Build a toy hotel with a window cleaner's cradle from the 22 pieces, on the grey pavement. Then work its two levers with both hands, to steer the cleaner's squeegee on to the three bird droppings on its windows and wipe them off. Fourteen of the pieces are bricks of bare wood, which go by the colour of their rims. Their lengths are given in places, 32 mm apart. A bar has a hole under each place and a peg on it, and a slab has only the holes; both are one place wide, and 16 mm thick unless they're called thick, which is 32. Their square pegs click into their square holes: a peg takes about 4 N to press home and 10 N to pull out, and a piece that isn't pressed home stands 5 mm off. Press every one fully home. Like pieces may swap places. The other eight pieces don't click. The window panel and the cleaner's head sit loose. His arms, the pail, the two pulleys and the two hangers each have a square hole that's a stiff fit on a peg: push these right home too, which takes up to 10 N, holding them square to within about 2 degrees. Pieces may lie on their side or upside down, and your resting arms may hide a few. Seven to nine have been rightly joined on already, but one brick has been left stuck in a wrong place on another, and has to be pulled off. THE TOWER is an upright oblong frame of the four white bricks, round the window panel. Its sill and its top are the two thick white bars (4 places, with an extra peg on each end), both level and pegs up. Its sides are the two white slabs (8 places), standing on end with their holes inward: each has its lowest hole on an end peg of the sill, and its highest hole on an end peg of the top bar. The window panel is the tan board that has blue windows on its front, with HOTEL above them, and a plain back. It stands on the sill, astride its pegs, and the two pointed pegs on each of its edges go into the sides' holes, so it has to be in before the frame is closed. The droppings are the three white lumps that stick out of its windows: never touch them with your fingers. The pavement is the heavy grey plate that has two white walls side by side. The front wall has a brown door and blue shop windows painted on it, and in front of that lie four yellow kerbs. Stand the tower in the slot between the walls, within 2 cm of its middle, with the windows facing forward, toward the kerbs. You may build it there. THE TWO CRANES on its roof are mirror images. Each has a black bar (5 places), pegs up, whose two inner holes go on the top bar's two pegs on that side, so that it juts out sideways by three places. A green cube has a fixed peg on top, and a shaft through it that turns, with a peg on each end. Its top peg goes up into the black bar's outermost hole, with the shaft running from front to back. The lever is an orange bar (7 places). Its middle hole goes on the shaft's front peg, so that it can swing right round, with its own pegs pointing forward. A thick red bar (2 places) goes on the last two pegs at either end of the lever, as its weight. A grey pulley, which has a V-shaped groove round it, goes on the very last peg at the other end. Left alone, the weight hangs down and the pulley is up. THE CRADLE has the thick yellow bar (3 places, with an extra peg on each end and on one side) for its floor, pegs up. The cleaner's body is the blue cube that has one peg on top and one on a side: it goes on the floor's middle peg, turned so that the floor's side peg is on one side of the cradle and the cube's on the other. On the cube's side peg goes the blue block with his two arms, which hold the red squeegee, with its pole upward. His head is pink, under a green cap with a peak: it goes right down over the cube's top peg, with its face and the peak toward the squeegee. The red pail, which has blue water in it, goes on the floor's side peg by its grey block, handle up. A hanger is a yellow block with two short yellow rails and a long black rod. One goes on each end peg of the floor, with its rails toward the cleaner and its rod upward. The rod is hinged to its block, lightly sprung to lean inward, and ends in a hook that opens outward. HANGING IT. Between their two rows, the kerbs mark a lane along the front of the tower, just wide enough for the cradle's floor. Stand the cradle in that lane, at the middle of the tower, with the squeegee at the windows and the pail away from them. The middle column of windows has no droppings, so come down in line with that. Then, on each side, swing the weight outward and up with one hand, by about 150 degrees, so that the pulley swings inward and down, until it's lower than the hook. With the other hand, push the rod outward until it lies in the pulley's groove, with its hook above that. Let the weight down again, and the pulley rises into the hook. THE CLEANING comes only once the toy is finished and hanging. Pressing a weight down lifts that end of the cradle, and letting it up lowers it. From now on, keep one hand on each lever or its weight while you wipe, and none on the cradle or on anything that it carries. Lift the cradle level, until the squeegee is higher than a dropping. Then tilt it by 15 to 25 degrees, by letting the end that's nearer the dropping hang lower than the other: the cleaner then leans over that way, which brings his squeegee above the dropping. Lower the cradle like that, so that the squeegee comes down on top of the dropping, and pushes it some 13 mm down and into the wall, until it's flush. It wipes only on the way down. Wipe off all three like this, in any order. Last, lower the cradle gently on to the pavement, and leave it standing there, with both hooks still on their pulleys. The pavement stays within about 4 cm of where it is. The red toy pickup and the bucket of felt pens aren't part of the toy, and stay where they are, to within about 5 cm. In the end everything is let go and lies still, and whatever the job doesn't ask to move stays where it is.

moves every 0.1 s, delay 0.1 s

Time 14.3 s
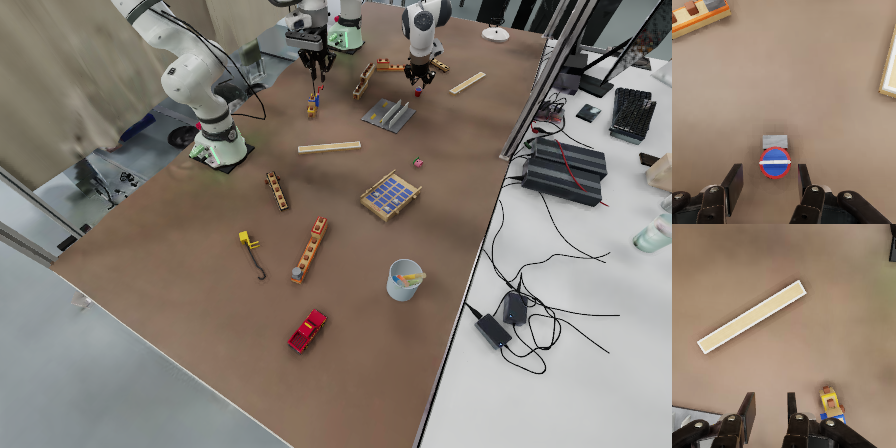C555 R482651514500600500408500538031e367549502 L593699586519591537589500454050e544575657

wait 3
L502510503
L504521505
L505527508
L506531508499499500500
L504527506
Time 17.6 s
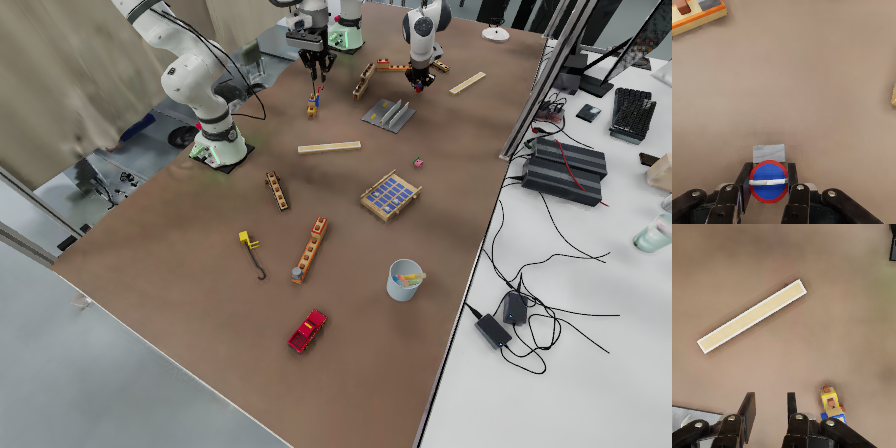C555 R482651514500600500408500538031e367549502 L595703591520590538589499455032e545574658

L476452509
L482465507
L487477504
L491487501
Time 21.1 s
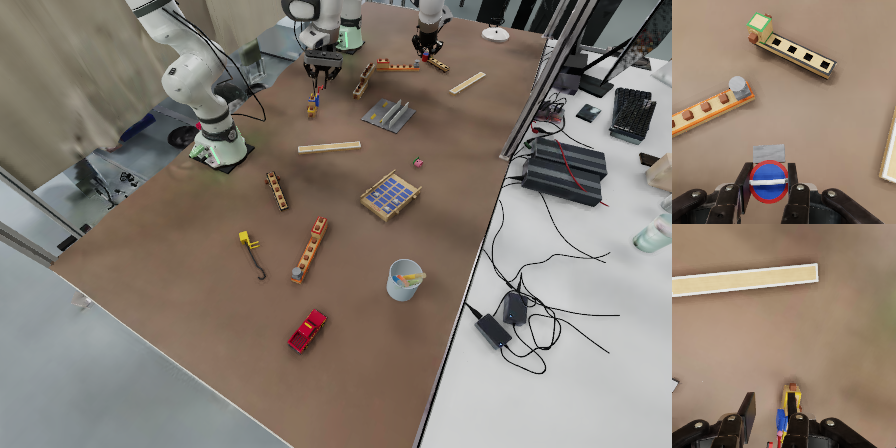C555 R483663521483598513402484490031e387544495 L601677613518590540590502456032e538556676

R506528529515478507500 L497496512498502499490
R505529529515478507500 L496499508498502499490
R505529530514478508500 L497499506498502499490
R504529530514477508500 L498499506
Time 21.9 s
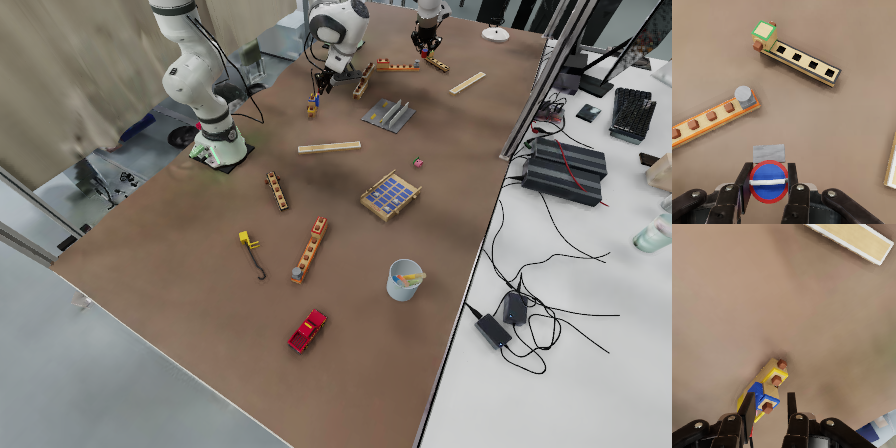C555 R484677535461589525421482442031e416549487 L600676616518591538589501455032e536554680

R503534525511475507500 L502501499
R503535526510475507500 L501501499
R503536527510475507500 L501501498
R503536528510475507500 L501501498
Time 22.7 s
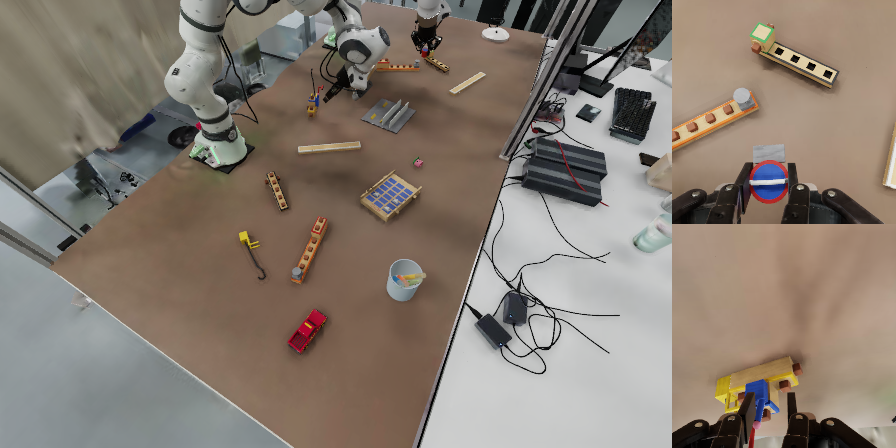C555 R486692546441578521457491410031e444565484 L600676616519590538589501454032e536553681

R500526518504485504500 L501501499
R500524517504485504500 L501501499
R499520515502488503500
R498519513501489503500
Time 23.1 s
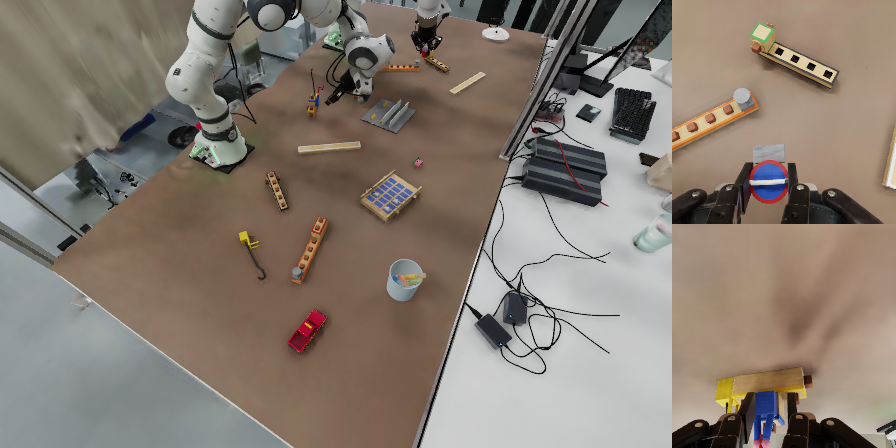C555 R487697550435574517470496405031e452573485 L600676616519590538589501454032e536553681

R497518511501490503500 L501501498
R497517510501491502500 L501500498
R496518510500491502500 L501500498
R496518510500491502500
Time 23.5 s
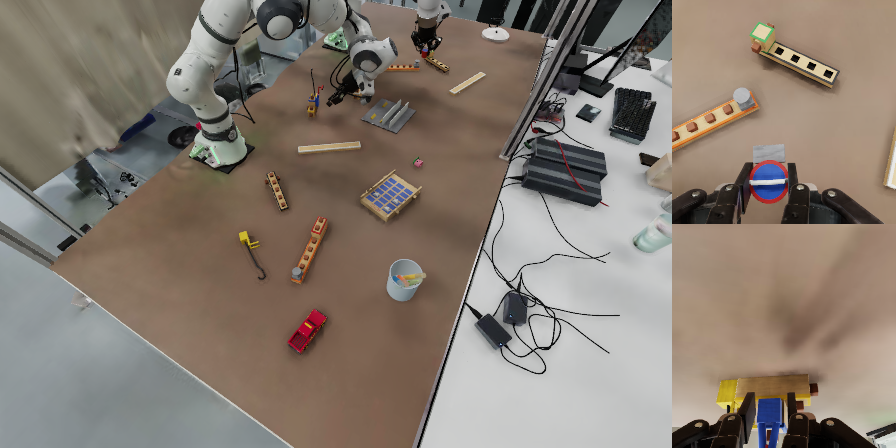C555 R488700553432572515479500402031e456579487 L600676616519590538589501454032e537554680

R495518511500491502500
R495516510499493502500
R495514508498495501500
R494512505498496501500
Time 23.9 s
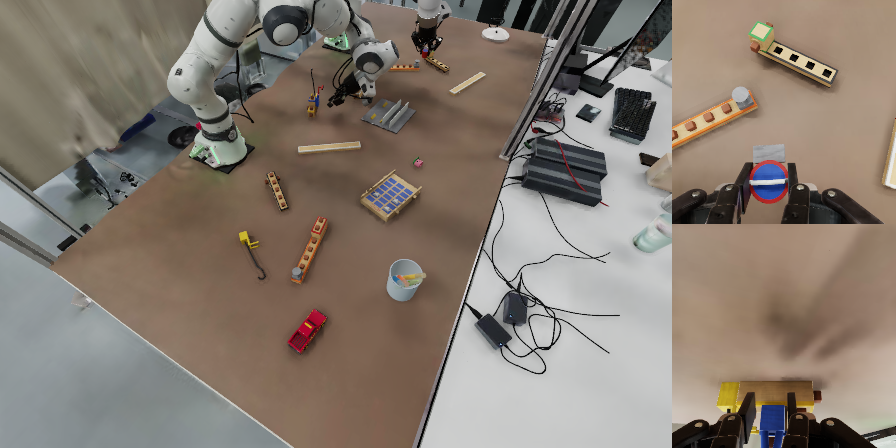C555 R488702554430570513484502401031e458583488 L600676615519590538589500454032e537554680

R494510504497497500500
R493509503497497500500
R493509503497497500500
R493508503497497500500
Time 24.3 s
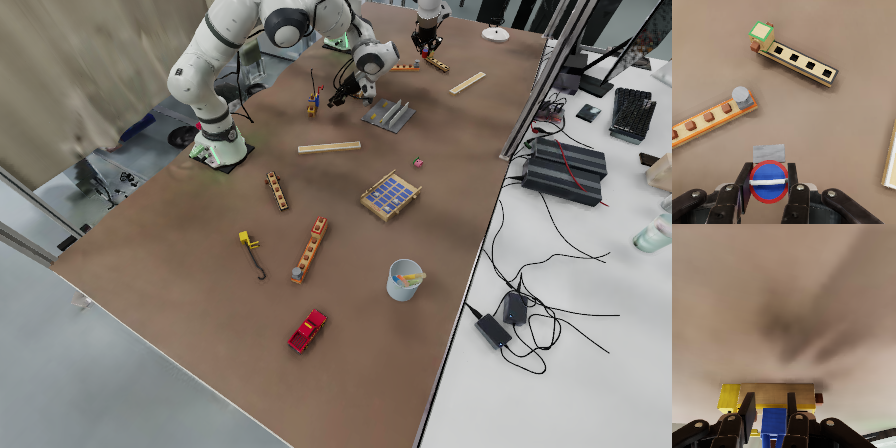C555 R488703555430570512485502401031e459584488 L600676615519590538589500454032e537554680

R496507502497499500500
R499504500
R501502498
R502500498
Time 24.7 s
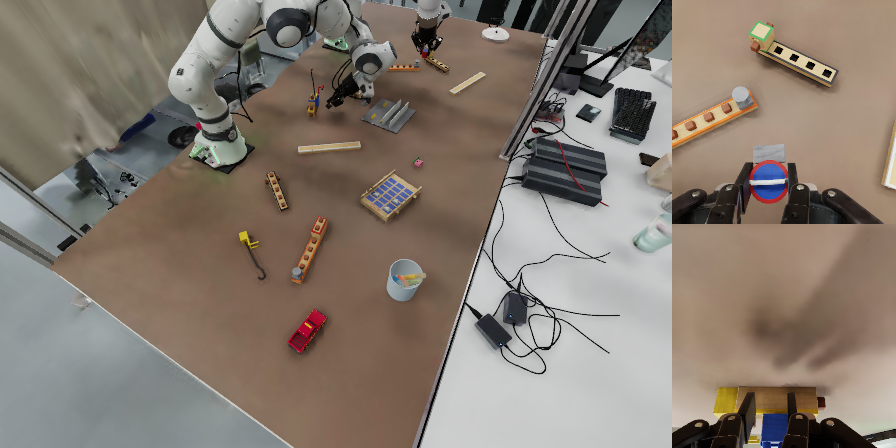C555 R487705556429570509488501401031e459585490 L600676615519590538589500454032e537554680

R502500499
R501499500
hold
hold
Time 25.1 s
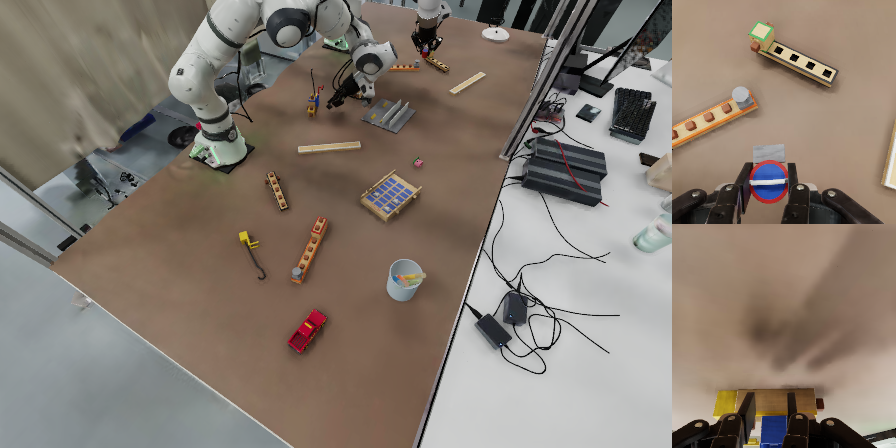C555 R487705555430570509487500401031e459585490 L600676615519590538589500454032e537554680

hold
R492503501 L487496500500502500490
R486507502 L474493500500504500490
R481510503 L461490500500507500490
R479512504 L451486503499508500490
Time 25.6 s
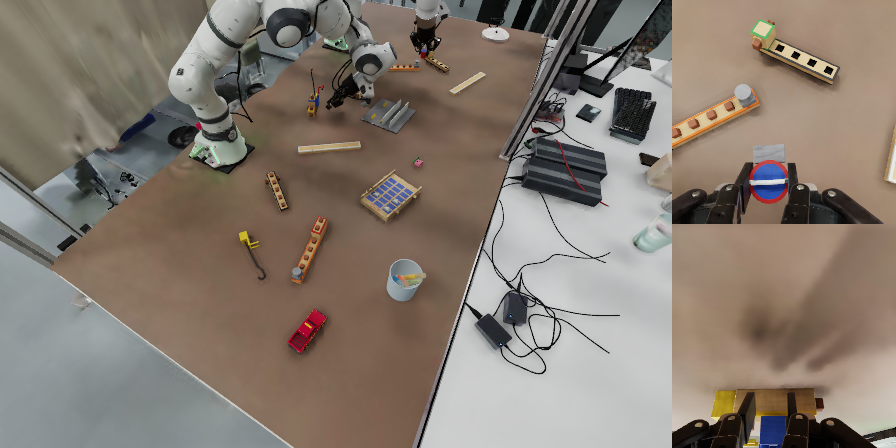C555 R486706555429570509487499401031e459585490 L597676614520590538588501452032e536553680

R478511505 L447484507499509499490
R483508504 L460485510499507499490
R485505504501500499500 L460485512499507499490
R486504503 L460486512499507500490
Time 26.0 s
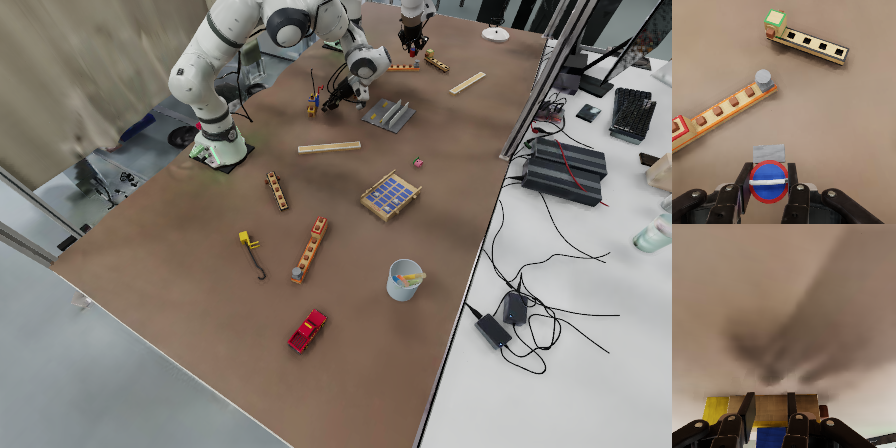C555 R481709556428569508488499401031e459585491 L583673612524590536583501445032e529550684

R485504503 L454486511499508500490
R487503503 L462489510499506500490
R488501502 L459488510499506500490
R490499502 L457488510499506501490
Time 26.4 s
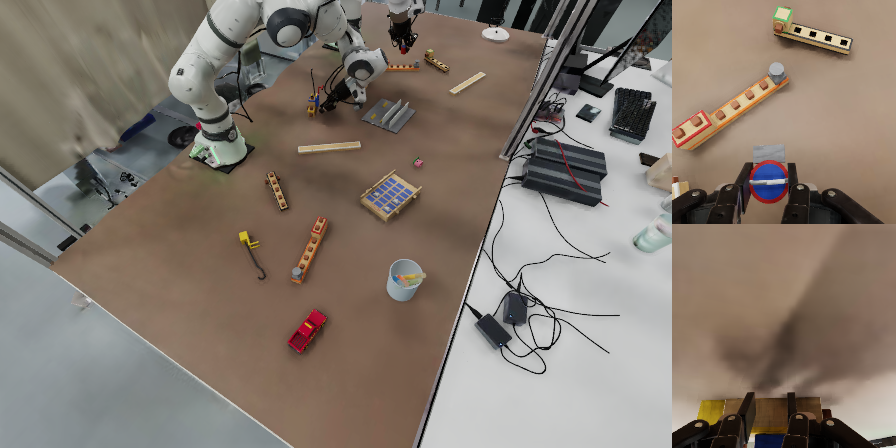C555 R478711557428569508488499401031e459585491 L573670612527590535579500439032e525548688

R490497502 L452487510499507501490
R492496502 L459490510499505502490
R493496501 L457489510499505502490
R495496501 L455489510499505503490
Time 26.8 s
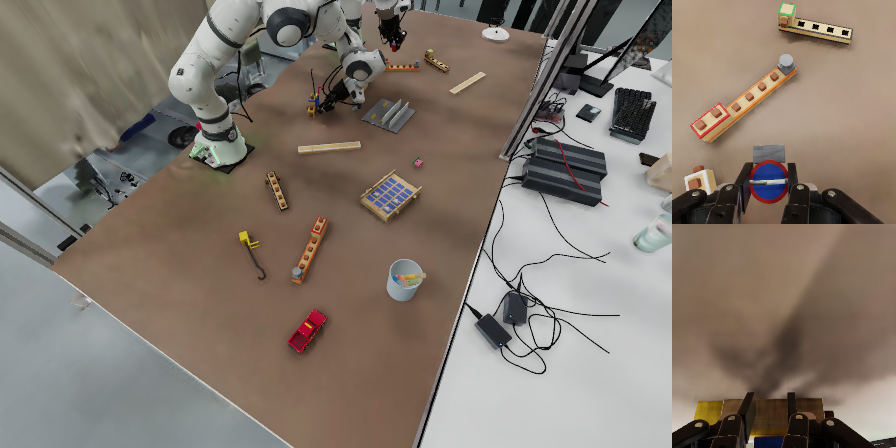C555 R476712557428569507489499401031e459585491 L563667612531589533574500433032e520546692

R495496500 L450488510499506503490
R496496501 L459491510498505502490
R496496501 L458490510498505502490
R496495500 L456490511499506502490
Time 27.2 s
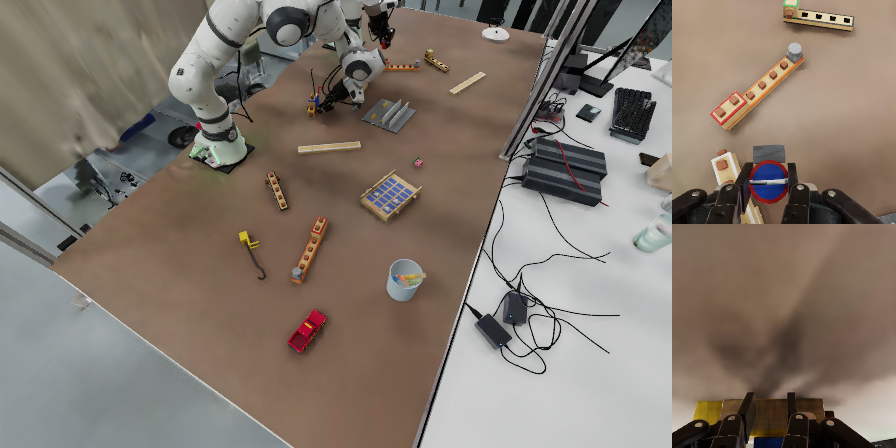C555 R476712557429570507489499401031e459584491 L550664612533589531569499427032e516545696

R496495501 L451489510499506503490
R497496501 L460491510499505503490
R499498501 L459490510499505503490
L458490510499506502490
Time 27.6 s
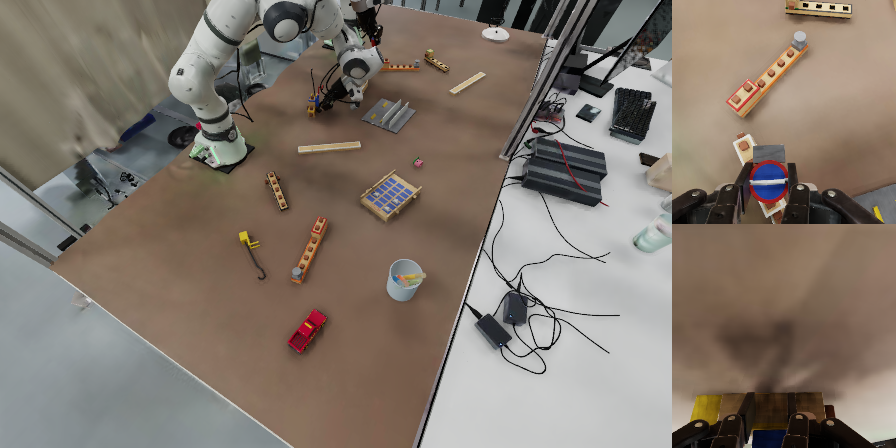C555 R475710557430571508488499401031e457582491 L538661612535589528563500423032e513544699

L452489510499507502490
L461491510499505502490
L459491510499505503490
L458491509499505503490
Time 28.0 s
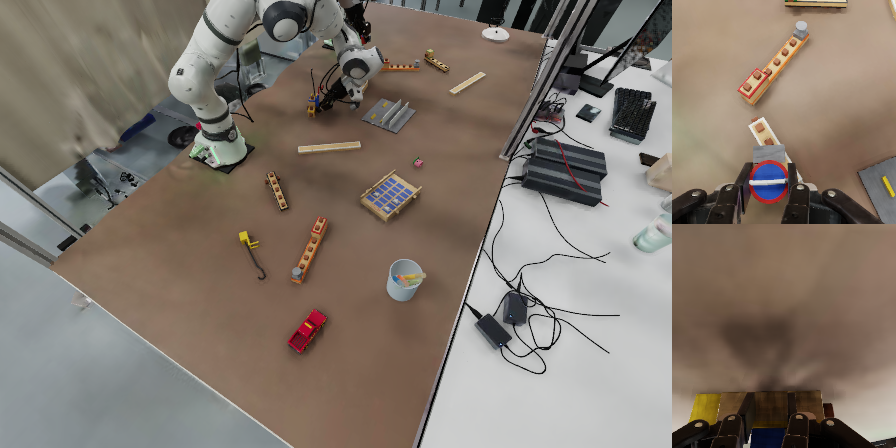C555 R475710557430571508487499401031e457581491 L527658612537589526558499419032e510544702

R500501502 L453490509500506503490
R500502501 L462491508500505503490
R500502501 L460490507500505502490
R500502501 L458488505500505503490
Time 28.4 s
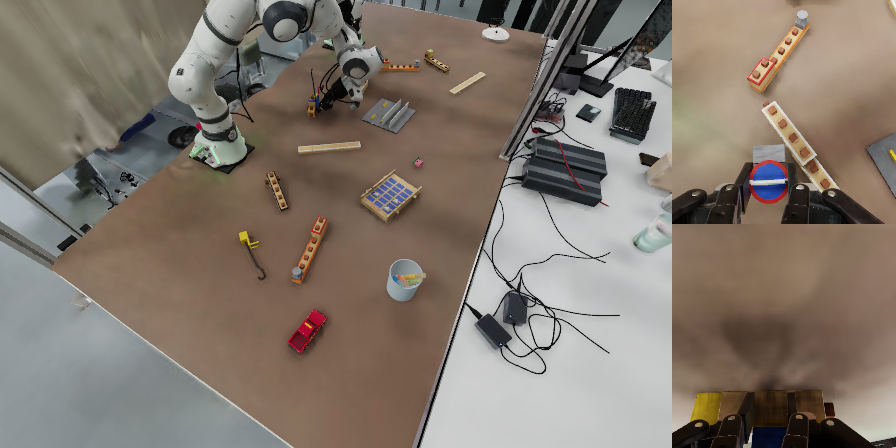C555 R475710557430571508487499401031e457581490 L516656612539589523552499415032e508544704

R500502501 L452487504500506503490
L460489504500505503490
L459489504500505503490
L457489505500505503490
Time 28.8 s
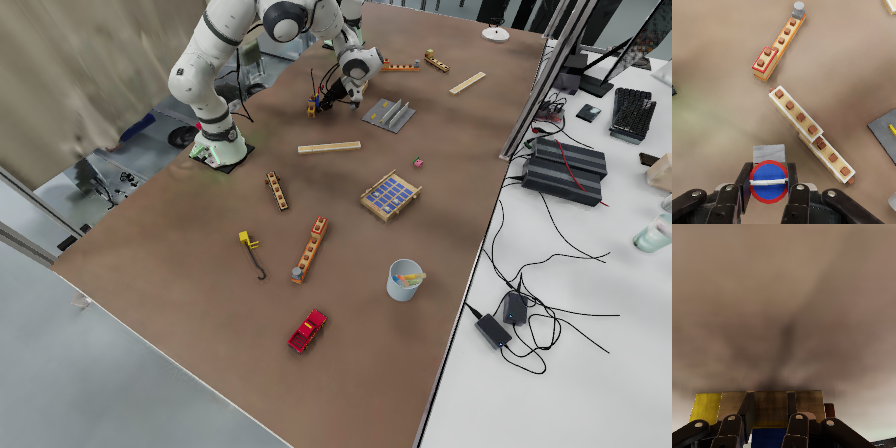C555 R475710557429570508487499401031e457582490 L505653612540589520546499411032e506544705

R502500500 L452488504500506503490
R502500500 L460491504500505503490
R502500500 L458493502501505503490
R502500500 L456496499502506503490
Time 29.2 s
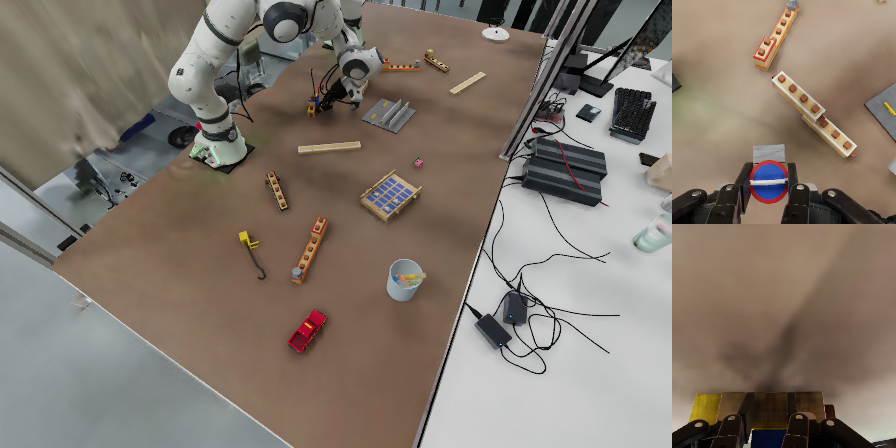C555 R475710557429570509488500401031e458582490 L493649612542589516539498408032e504544705

L450497497502507504490
L459500497502505504490
L464510490502506503490
L469519482502507502490
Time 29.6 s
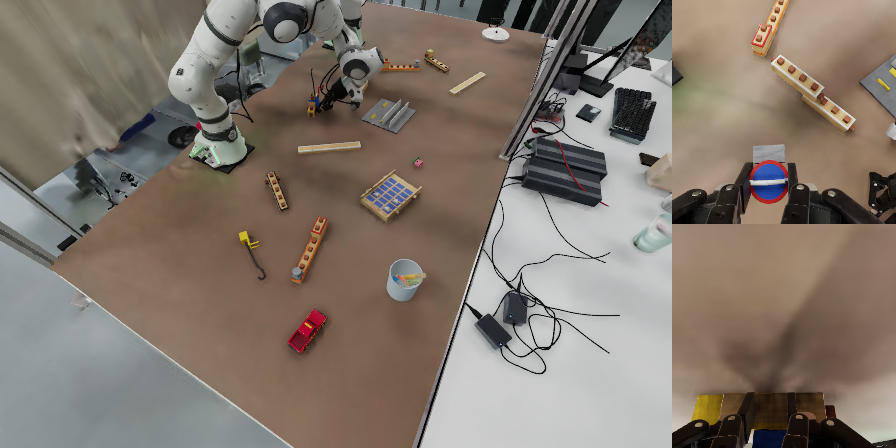C555 R475711557429570509487500401031e458582490 L481648611542590513532498405032e504545701

L469526474502508502490
L474524477502506502490
L476528473501507502490
L478531469501507502490
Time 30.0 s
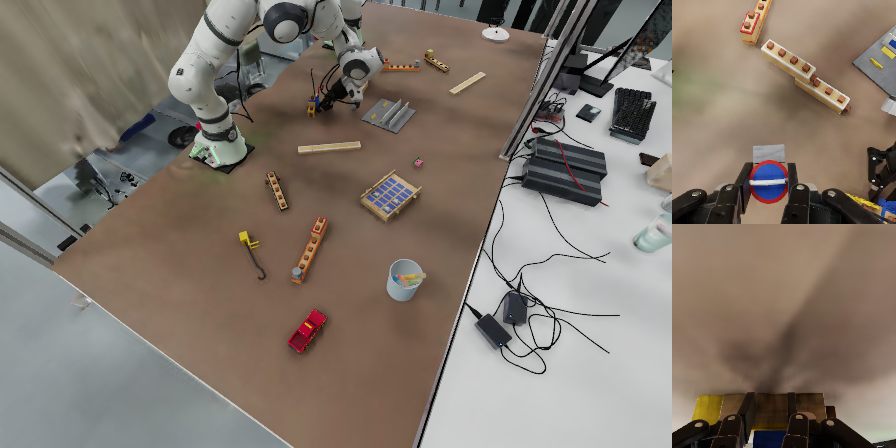C555 R475711557429570509487500401031e458582490 L475654606544589511525500403032e504547692

L477535465500508502490
L480529472500506503490
L479531471500507503490
L479532469500507503490
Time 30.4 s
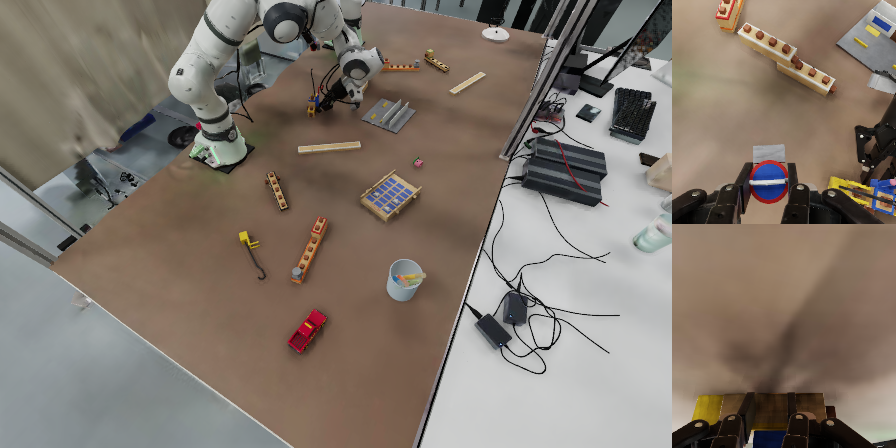C555 R475711557429570509487500401031e458582490 L472661599544589509519500402032e504550682

L477534466500508502490
L480528472500506502490
L480531471500507502490
L480533468500507502490
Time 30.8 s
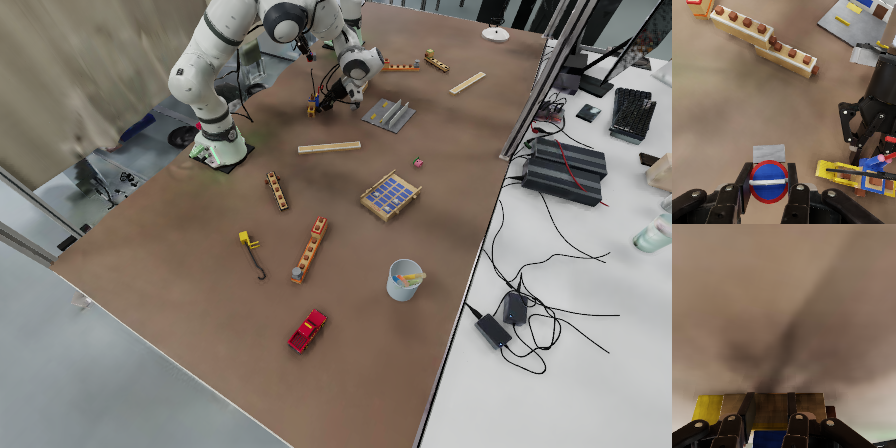C555 R475711557429570509487500401031e458582490 L468669591544589506512500401032e504555672

L479535465500508502490
L482529472500507502490
L481531471501507502490
L481532468501508502490
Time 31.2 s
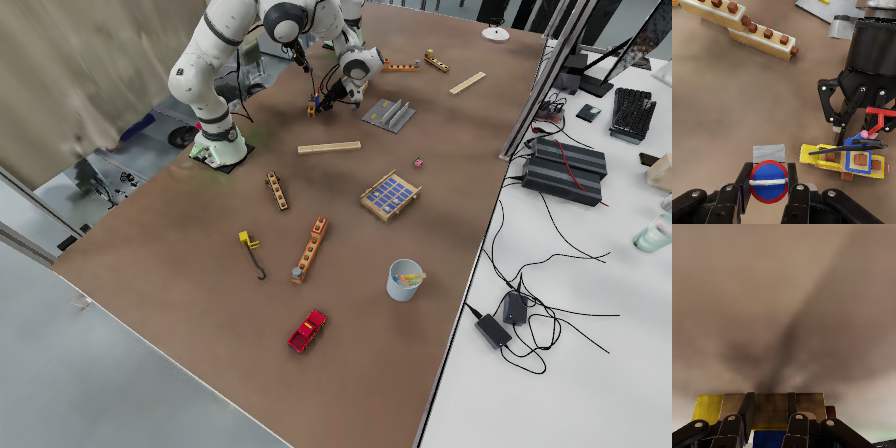C555 R475711557429570509487500401031e458582490 L464678583545589503506500400032e503562663

L479535464501510502490
L482529470501509502490
L482531470501509502490
L481532468501510502490
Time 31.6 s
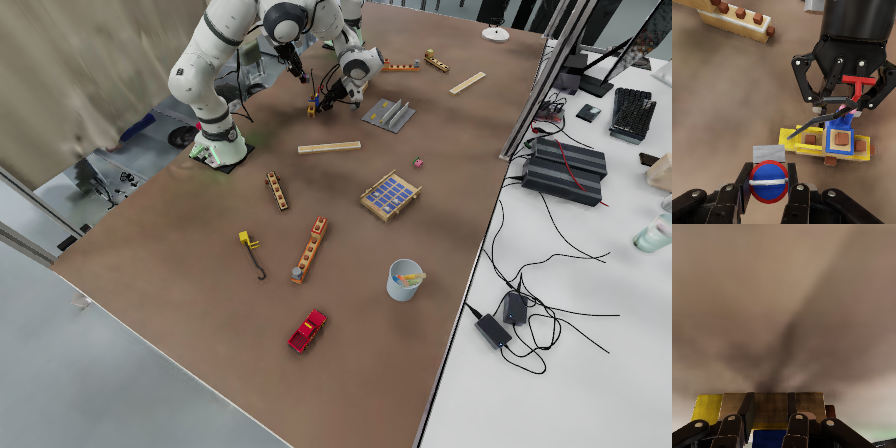C555 R475710557429570509488500401031e458582490 L460687575545589500500500400032e500570655

L480534464501512502490
L483528470502510502490
L484529472502509502490
L486527473501509501490
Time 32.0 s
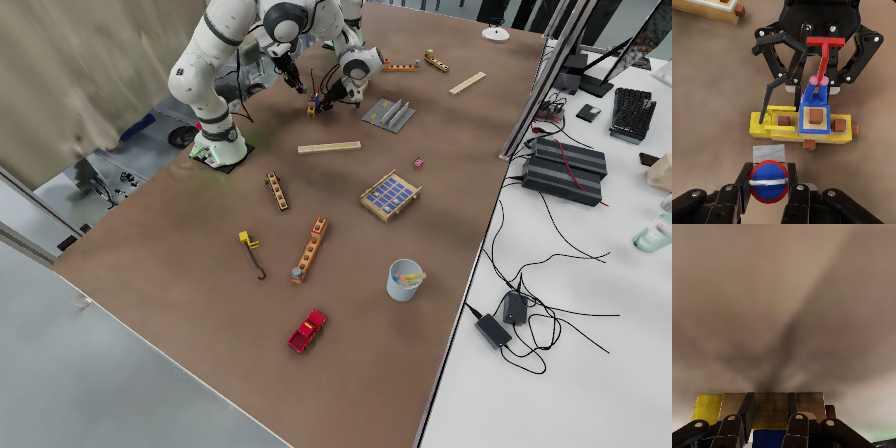C555 R475710557429570509488500401031e458582490 L457694568544590497494500400032e497577650

L488525474501509501490
L488523477501509501490
L489519480501508502490
L494516484501506502490
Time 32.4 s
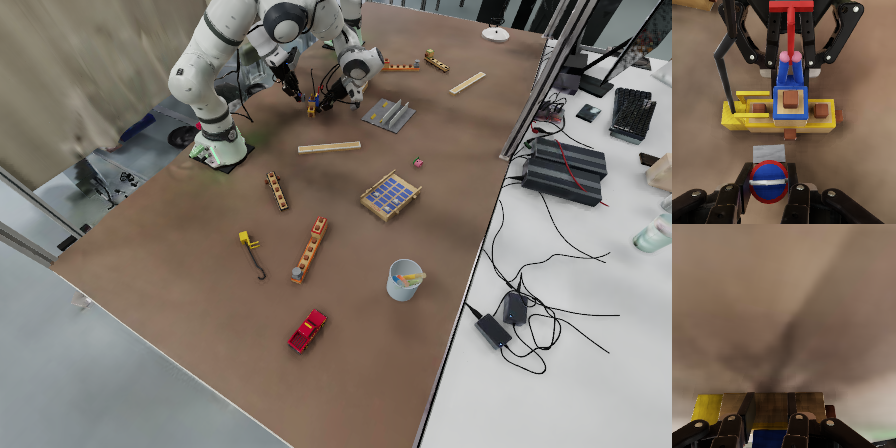C555 R475710557429570509488500401031e458582490 L455700563544589495489500401032e495584646

L497514488501505501490
L500512490501505501490
L500511492500505501490
L501511492500505501490
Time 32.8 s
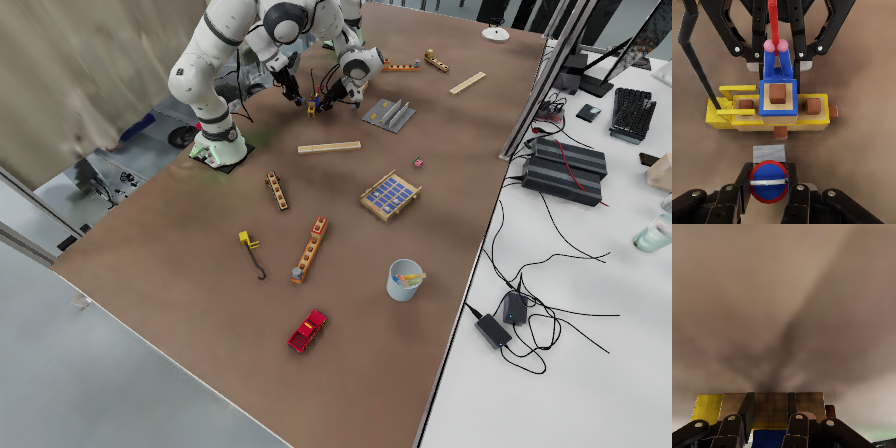C555 R475710557429570509488500401031e458582490 L455704561544589495488501401032e495587645

L501511493500505502490
L500510494500505502490
L499508495501505502490
L499505497501504501490
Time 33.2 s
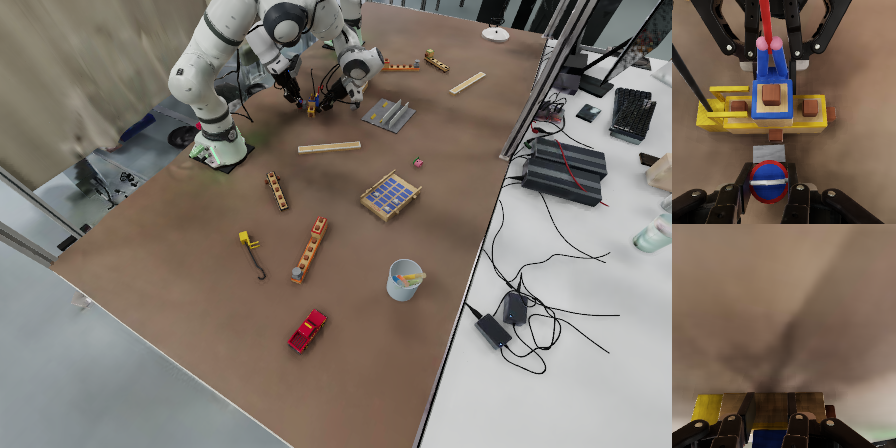C555 R475710557429570509488500401031e458582490 L456706560544590495488500401032e495588644

L498504497501504501490
L498503497501504501490
L498503497501504501490
L498503497501504501490
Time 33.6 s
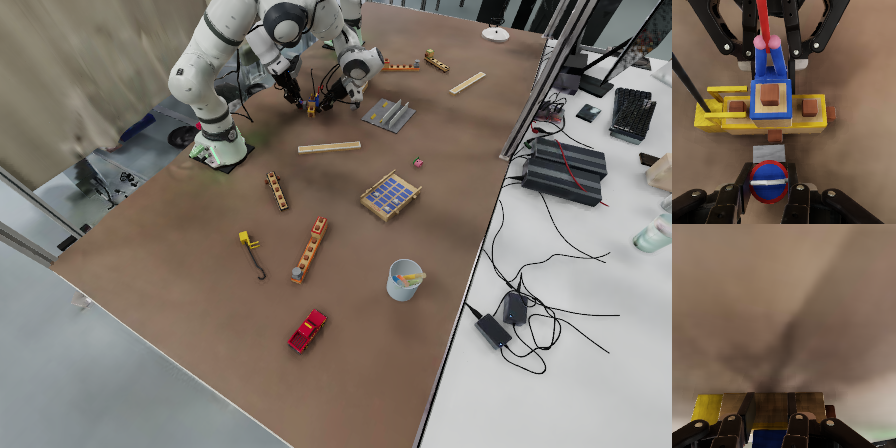C555 R475710557429570509488500401031e458582490 L456706560544590494486501401032e495588644

L498502498
L498502500
L498501501
L498500502
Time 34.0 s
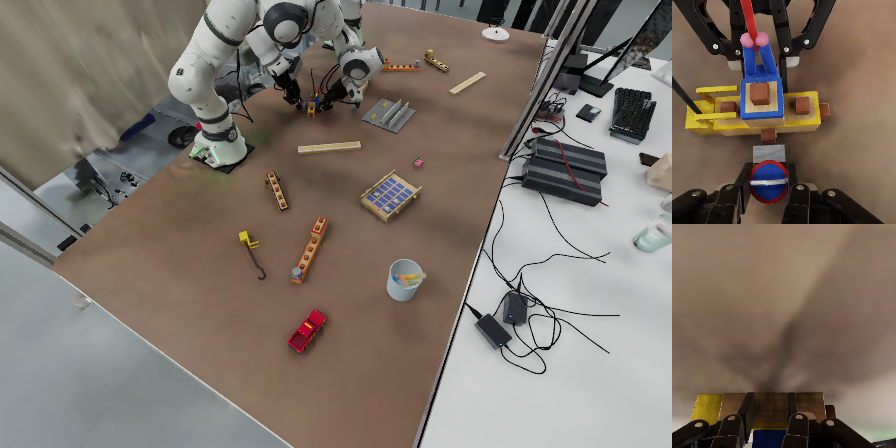C555 R475710557429570509488500401031e458582490 L456707559544590493483501401032e494588644

hold
hold
hold
hold
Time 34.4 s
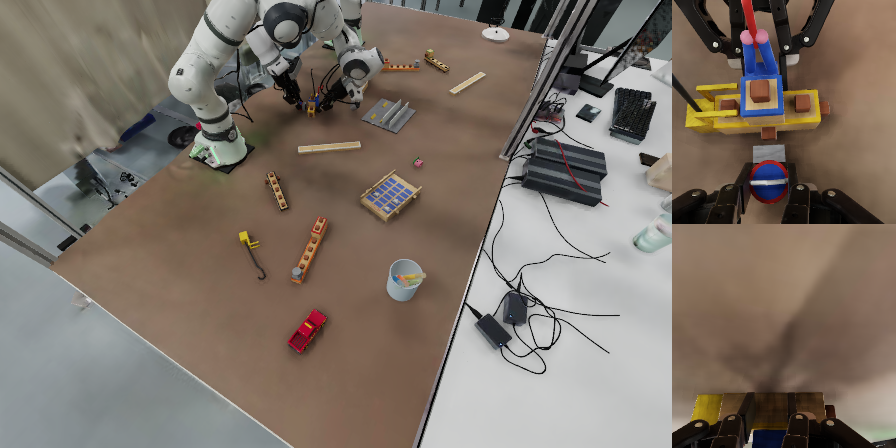C555 R475710557429570509488500401031e458582490 L456707559543590493483501401032e494588644

hold
hold
hold
hold
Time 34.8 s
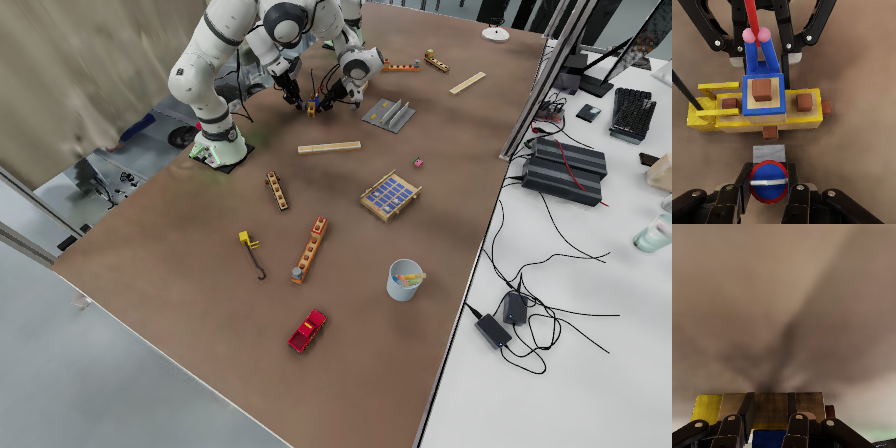C555 R475710557429570509488500401031e458582490 L455707559543590494484501401032e494588644

L503501499
L505503498499500501490
L505504498
L504504499
L503503502
L502503503
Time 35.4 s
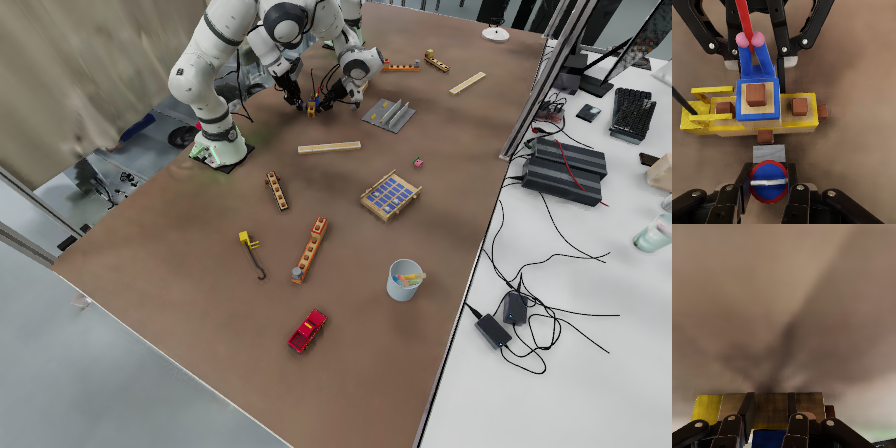C555 R475710557429570509488500401031e458582490 L456708558543590493484500401032e494588644

L502502503
L502502503
L502502503
L502502503
L502501502
hold
